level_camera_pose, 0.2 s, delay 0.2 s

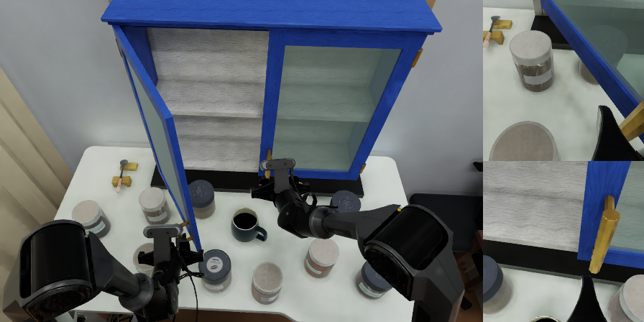R 91 714 504, -10 53 84, 99 0 12, 48. L -155 754 350, -1 54 84, 100 -2 3, 29. Camera 965, 0 79 62, 100 0 0
R523679376490553584599500512048 L461688338499554584600498503029

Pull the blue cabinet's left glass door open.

R523679376490553584599500512047 L463686333501554584600501498030
